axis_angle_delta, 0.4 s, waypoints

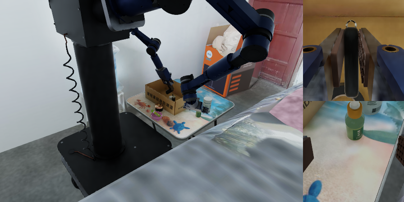R 428 -222 98, 66 34 -67, 45 -89 -1, 73. L 537 99 75, 43 -16 -89, -4 -99 16, 12. Camera -423 -823 786, 55 65 -53, 76 -65 0

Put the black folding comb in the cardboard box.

right position: 0.0 0.3 0.0; rotation: 0.90 0.17 0.41 0.2; gripper: 7.5
left position: -0.2 -0.1 -1.7; rotation: -0.04 0.12 0.99 0.5; gripper: 2.7
